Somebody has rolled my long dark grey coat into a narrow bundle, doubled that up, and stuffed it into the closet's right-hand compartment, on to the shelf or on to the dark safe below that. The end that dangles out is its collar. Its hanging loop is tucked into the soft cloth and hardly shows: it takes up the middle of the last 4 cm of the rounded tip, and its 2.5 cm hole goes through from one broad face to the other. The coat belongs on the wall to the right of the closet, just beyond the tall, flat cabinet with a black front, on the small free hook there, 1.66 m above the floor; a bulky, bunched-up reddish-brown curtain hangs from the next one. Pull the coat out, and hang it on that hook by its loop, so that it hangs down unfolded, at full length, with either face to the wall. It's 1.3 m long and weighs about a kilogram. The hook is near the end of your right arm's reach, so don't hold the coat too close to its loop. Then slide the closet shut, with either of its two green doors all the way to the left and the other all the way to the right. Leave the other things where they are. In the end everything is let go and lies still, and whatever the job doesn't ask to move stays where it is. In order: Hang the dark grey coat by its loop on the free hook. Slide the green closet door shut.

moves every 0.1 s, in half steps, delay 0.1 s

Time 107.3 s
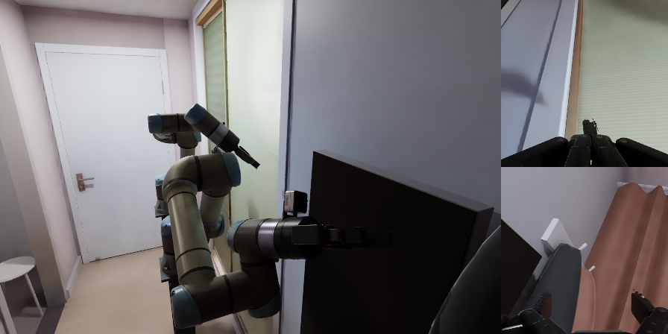C517 R548550330566460436425460448087 L508574497573567515480500598000

hold
hold
hold
hold
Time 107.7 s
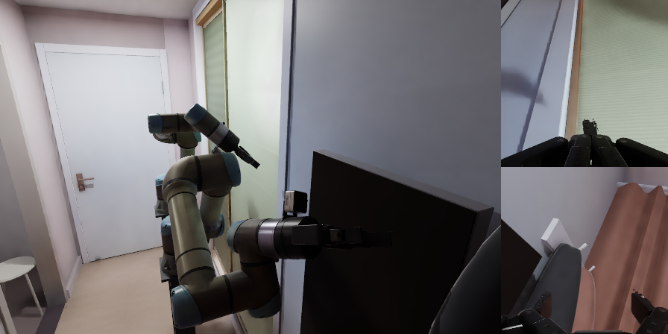C517 R548550330566460436425460448087 L508574497573567515480500598000

done
